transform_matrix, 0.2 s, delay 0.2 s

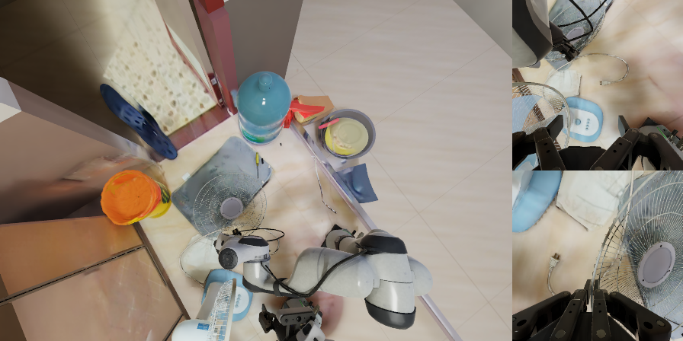R 475 55 179, -4 -5 -100, 90 -44 -2, 9. L 241 143 387, 32 1 -95, -81 -51 -28, 87. Camera 528 -131 1191, 10 -14 -99, -81 -59 0
right matrix: 0.435 0.899 -0.043 0.475 0.898 -0.437 -0.053 0.055 -0.066 -0.016 -0.998 0.179; gripper: 0.009
left matrix: 0.486 -0.812 0.323 0.241 -0.860 -0.510 0.011 0.143 0.156 -0.283 -0.946 0.387; gripper: 0.087

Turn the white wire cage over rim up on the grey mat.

right matrix: 0.198 0.963 0.181 0.473 0.979 -0.186 -0.081 0.026 -0.045 0.194 -0.980 0.136; gripper: 0.000
left matrix: 0.488 -0.810 0.324 0.241 -0.859 -0.512 0.013 0.143 0.155 -0.285 -0.946 0.387
